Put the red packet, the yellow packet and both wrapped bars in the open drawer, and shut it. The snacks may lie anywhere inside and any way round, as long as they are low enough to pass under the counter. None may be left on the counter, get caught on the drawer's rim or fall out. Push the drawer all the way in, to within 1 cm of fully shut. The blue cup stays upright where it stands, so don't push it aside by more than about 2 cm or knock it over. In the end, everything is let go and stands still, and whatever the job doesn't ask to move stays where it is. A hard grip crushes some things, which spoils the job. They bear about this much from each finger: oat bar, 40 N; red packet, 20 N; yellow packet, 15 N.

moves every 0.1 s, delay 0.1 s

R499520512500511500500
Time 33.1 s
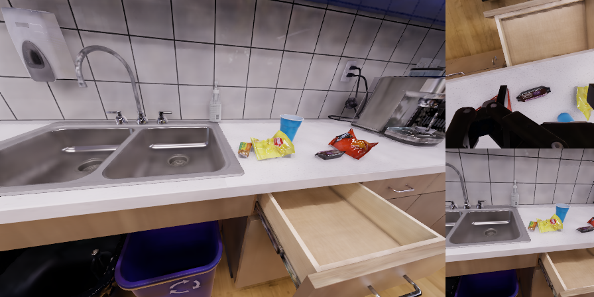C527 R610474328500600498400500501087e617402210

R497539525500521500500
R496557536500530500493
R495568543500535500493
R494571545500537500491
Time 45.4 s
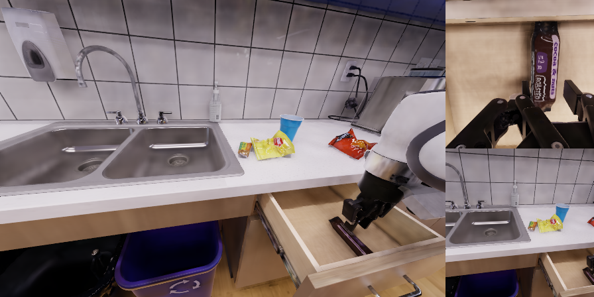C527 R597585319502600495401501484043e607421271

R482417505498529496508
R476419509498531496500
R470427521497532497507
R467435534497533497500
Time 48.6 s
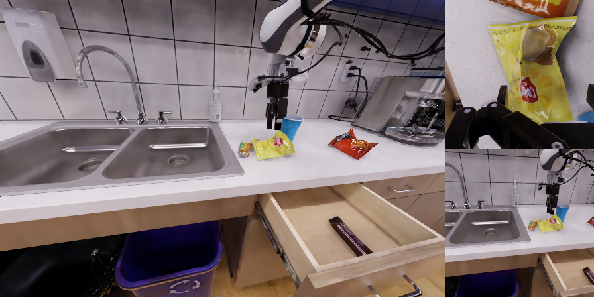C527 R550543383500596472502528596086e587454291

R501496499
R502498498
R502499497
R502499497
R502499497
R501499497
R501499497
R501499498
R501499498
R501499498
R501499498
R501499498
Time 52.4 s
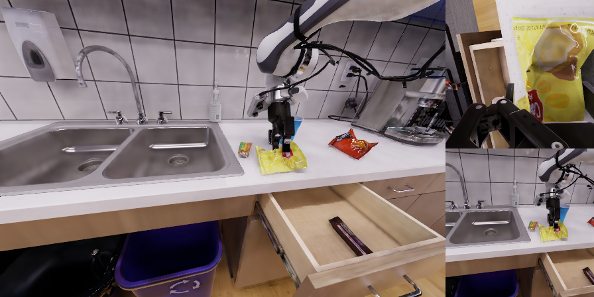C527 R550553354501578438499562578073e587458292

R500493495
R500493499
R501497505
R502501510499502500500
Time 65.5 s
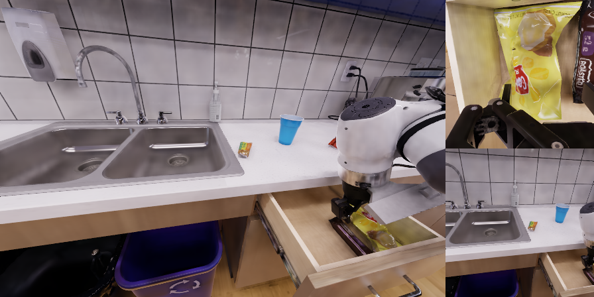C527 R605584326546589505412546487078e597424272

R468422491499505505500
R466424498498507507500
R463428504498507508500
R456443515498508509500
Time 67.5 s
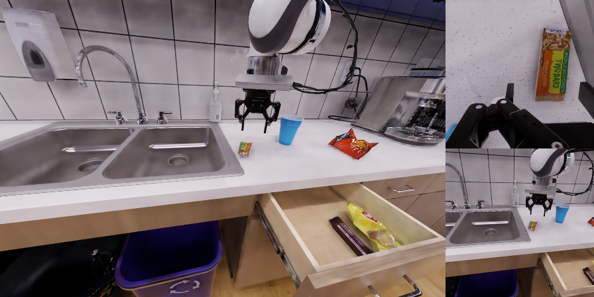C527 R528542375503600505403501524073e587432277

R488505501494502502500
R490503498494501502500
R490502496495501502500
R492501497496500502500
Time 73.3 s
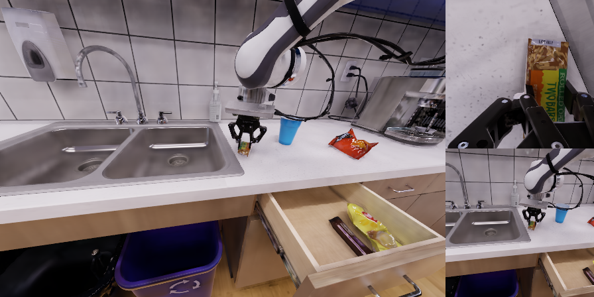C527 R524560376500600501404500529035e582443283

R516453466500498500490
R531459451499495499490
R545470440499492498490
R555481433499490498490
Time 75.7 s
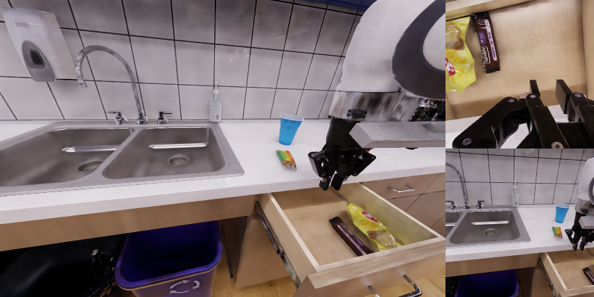C527 R569557324508600498400508500025e602409251

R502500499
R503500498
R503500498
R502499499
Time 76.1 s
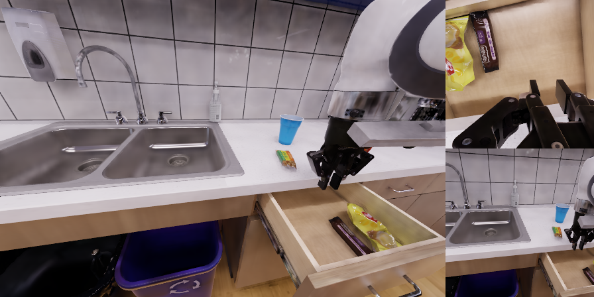C527 R569557324508600497400508499025e602409251

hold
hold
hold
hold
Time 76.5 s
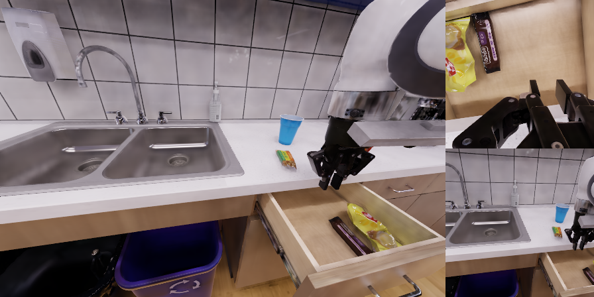C527 R570557324509600497400509500025e602409251

hold
R494490517501502501513
R489481534501505502513
R484476551502507504522
R480476560501509505513
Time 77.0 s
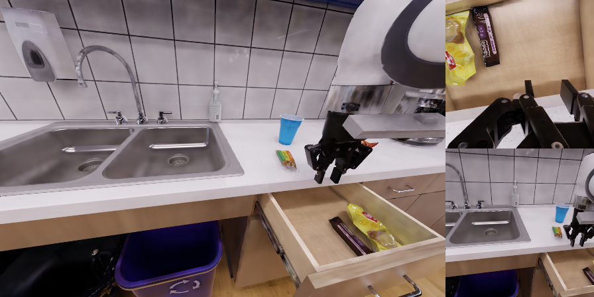C527 R569553329509600498400509501037e602409252

R477481563500510506522
R475485564500510506514
R474488565500510506522
R474489565500510506515
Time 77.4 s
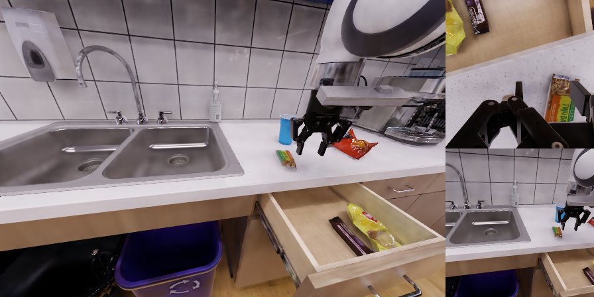C527 R564544347505600501401505510058e601412257

R479495547499507505511
R485501529498505504506
R491505513498503503500
R493506505498502503500
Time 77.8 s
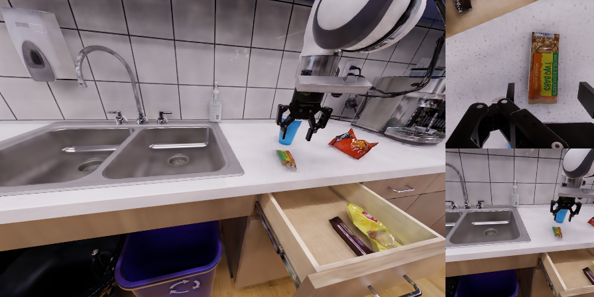C527 R560541360502600501401502516071e600416264

R495504501499502503500
R495503500499502503500
R497502500
R498501501
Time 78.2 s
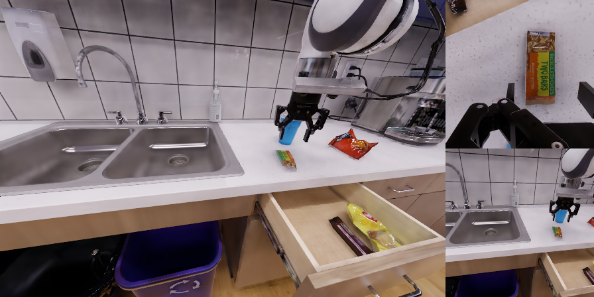C527 R559542361501600500402501518071e600417266

hold
hold
hold
hold
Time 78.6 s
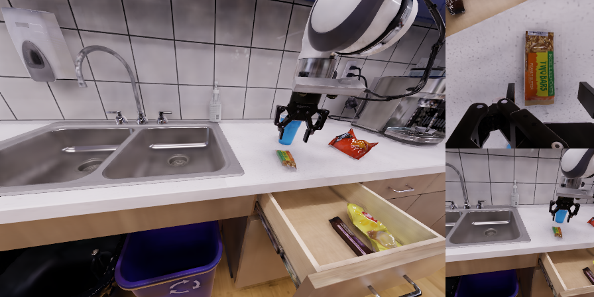C527 R558543361500600500402500518071e599418266

hold
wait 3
R499513500
R498527500
R498538500
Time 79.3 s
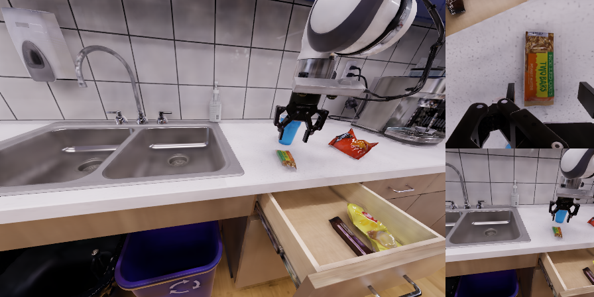C527 R558543361500600500402500517071e599418266

R499544500
R500545500
R500542501
R500528501
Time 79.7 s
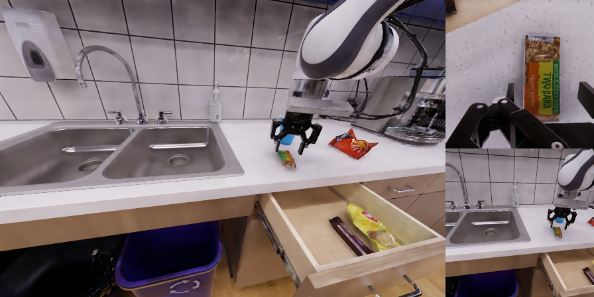C527 R558555360499600499402499518071e597422271

R500515501
R500504502
R500498503
R501496503
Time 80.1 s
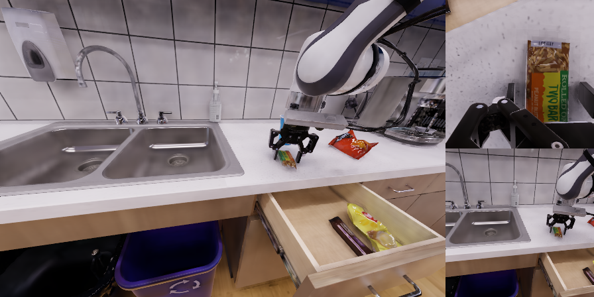C527 R558562360499600498402499518071e596425274

R501495502
R501496501501500498460
R502496500501500498460
R502497499501500498460
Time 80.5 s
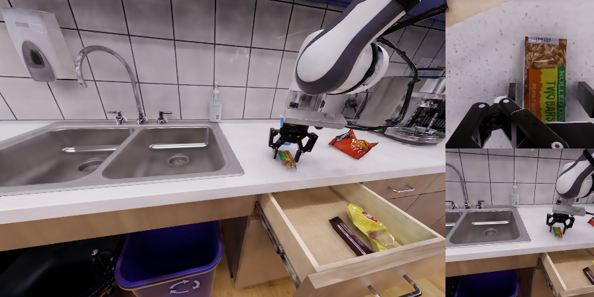C527 R557561361499600499402499517064e596425274

R503497499501500498465
R503497499501500498474
R503498498500500498483
R503498498500501499485
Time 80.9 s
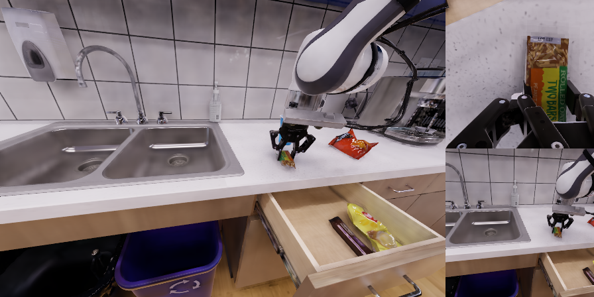C527 R557561361499600500401499517039e596425274

R503498498500501499485
R502498498500501500485
R502498497
R501498497
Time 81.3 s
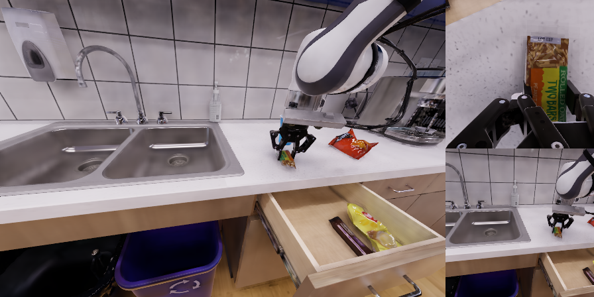C527 R557561361500600500402500518039e596425274

R501498497
R501499497
R501499497
R501500498
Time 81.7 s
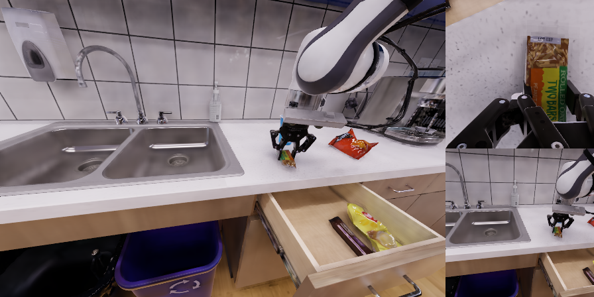C527 R558560361500600500402500518039e596425274

hold
hold
hold
hold
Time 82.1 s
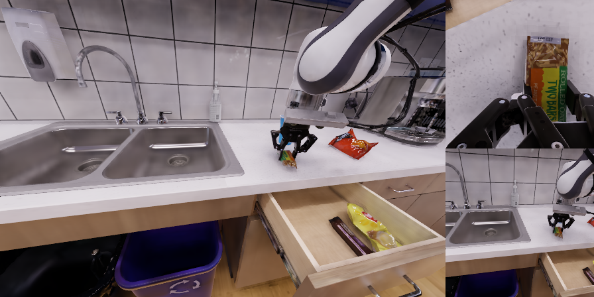C527 R558560361500600500402500518039e596425273

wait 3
R500485493
R502470486
R508462473500498500490
R513459460
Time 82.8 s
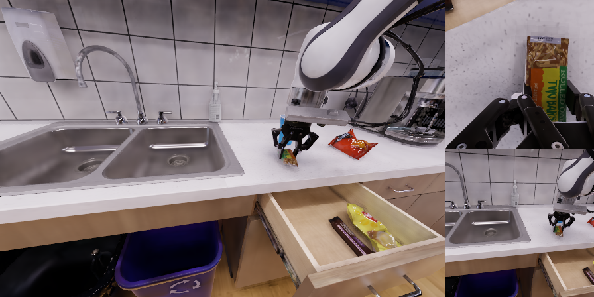C527 R558557360500600501402500518039e597423271

R524473443498494500490
R532487430497490500490
R537500423497488500490
R538505423498487501490
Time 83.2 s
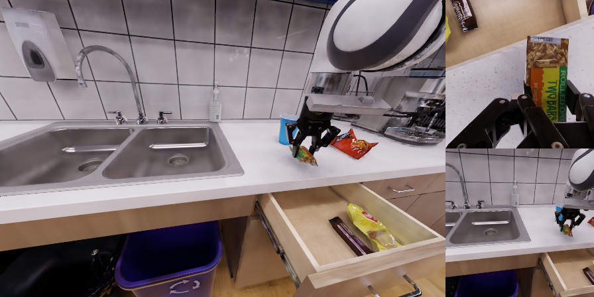C527 R565550346502600499401502512039e601414260

R537507424499487502490
R536506426500487503490
R535512431501487503490
R533518437501487503490
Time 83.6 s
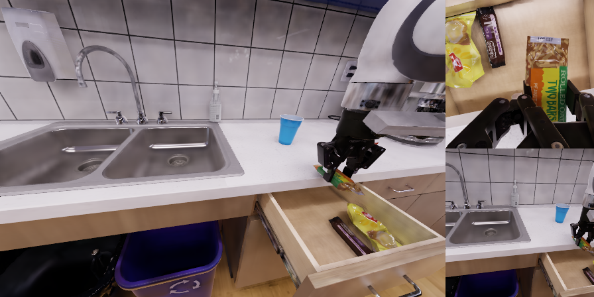C527 R576554324502600496400502500039e605408249

R523535458501487502490
R514549479501488502490
R504559500501489502490
R500567513500489501490
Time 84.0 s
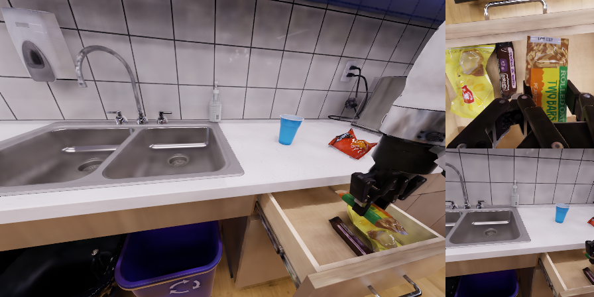C527 R584563309501600496401501489039e606407247

R498571517500492501490
R497572519500494500490
R496567519500496500490
R496562518
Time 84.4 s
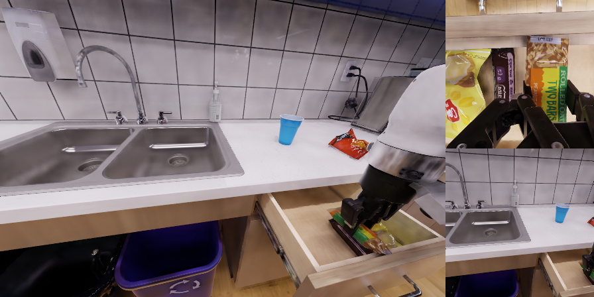C527 R584580310500600496401500483039e603415263

R497555516
R498551514
R498538514
R498525514
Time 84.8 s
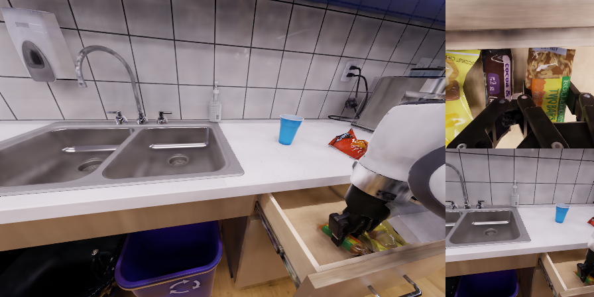C527 R584593311500600495402499482039e600425275

R499515514502498499514
R499509513502498499513
R500506512502498499513
R500506511502498499506
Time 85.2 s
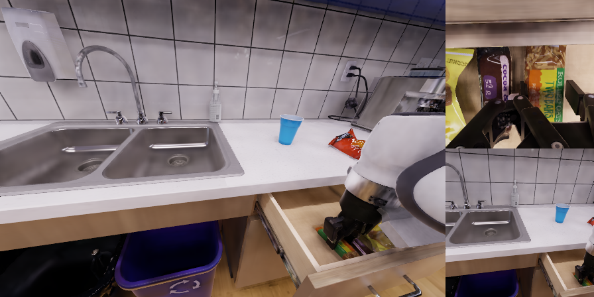C527 R583596312500600495402499482049e599429278

R500507509
R500506505
R500505502
R500503501
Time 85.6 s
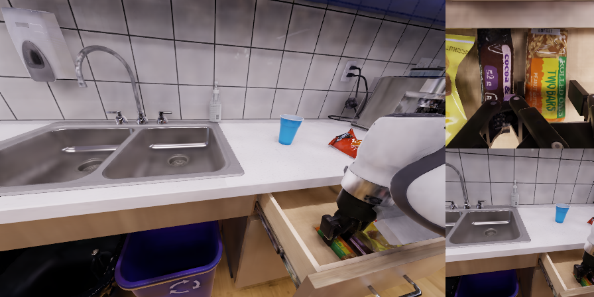C527 R583597314501600497402500480052e597430279

hold
hold
R500498499
R500498499
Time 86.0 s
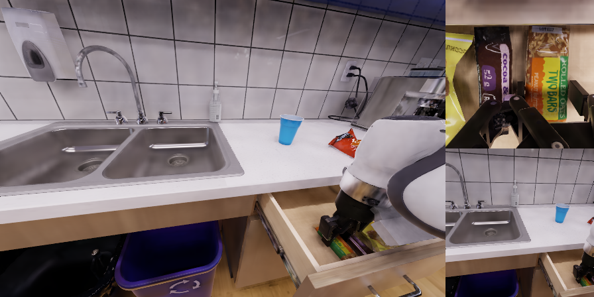C527 R583598314501600497402500480052e597431280

R500498499
R500498499
R500498499
R500498499
R500498499
R500498499
R500498499
R500498499
R500498499
R500498499
R500498499
R500498499
R500498499
R500498498
R500499498
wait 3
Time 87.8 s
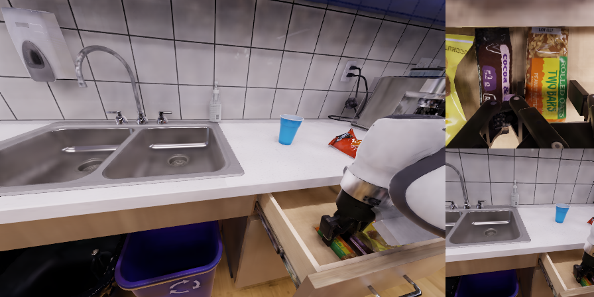C527 R583598314501600497402500480052e597430279

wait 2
R500482500
R500463500
R504443500500499501500
R508429500499498501500
R518420502498496503505
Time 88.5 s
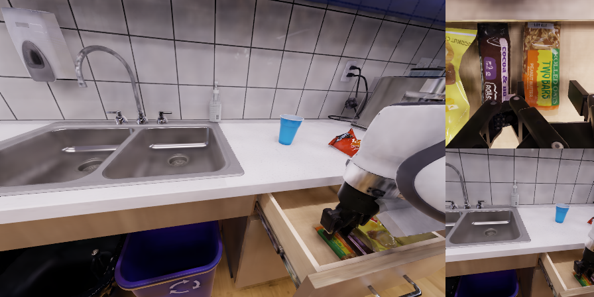C527 R582590315500600498402500480052e600424274

R526417504497494504505
R533419509496493505507
R536422514496492506500
R535430523497492507505
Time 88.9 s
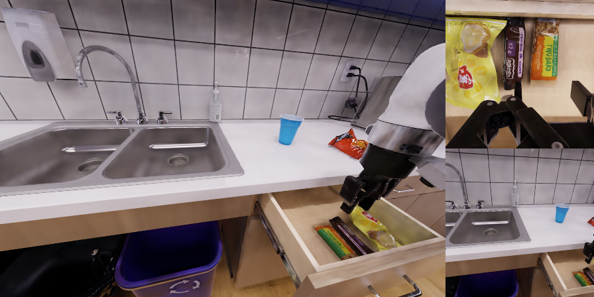C527 R590568319497600496403496476059e610411257

R533437533497492508500
R532447545497492509505
R531456555496491510500
R532464562496491510506
